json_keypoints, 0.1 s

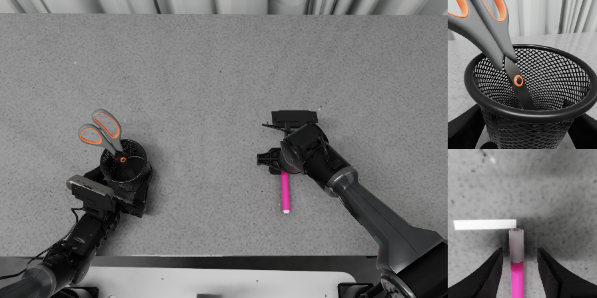R 286 -152 24, 9 0 -100, -1 -100 0, 39. L 269 190 45, 89 -37 -25, -38 -92 0, 84. Camera 53 -1 835, 32 -1 -95, -1 -100 1
{"right": {"points": [275.0, -151.5, 143.2, 286.5, -122.4, 23.6, 286.1, -181.6, 23.8]}, "left": {"points": [162.1, 234.4, 75.0, 249.6, 142.1, 44.8, 289.1, 237.9, 44.5]}}

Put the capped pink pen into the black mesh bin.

{"right": {"points": [279.9, -149.5, 128.3, 292.8, -122.5, 9.1, 292.4, -175.7, 8.9]}, "left": {"points": [162.0, 234.4, 74.7, 257.4, 161.2, 44.7, 281.2, 218.7, 44.5]}}
